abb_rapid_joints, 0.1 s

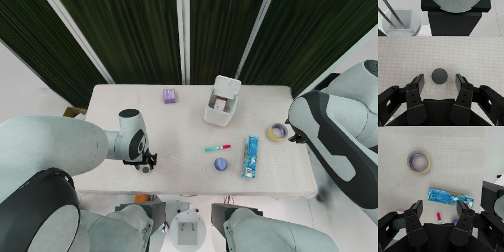R joints -8 -31 -11 -150 -6 120 31, 351 -374 279, 0 0 -100, -100 0 0, 60. L joints -13 -1 6 -165 -4 138 131, 236 215 46, -42 -1 -91, -2 100 0, 54. Camera 109 2 873, 39 1 -92, 3 -100 0
T_ROB_R: MoveAbsJ [-8.1,-30.9,-10.6,-150.5,-6.2,119.8,30.8], vmax, fine, tool0;
T_ROB_R: g_MoveTo 60.0;
T_ROB_L: MoveAbsJ [-12.5,-1.3,6.0,-164.5,-4.5,138.3,131.1], vmax, fine, tool0;
T_ROB_L: g_MoveTo 54.2;

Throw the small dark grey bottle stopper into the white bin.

T_ROB_R: g_MoveTo 60.3;
T_ROB_L: MoveAbsJ [-12.7,0.8,5.9,-165.1,-5.4,141.1,131.8], vmax, fine, tool0;
T_ROB_L: g_MoveTo 50.4;
